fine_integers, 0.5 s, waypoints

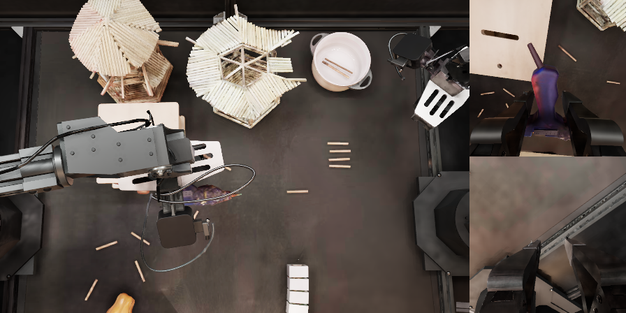R 215 -370 106, -2 -2 -100, 76 -65 -1, 25. L 91 79 185, 1 -2 -100, 18 -98 2, 36. Camera -2 -3 871, 16 -1 -99, -1 -100 1
21494,-37044,10632,28448,13201,-401,2513,9117,7934,18531,31051,2815,151,3555

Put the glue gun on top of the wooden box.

21488,-37046,10619,28470,13181,-418,2612,14361,16712,16705,31297,3056,113,0
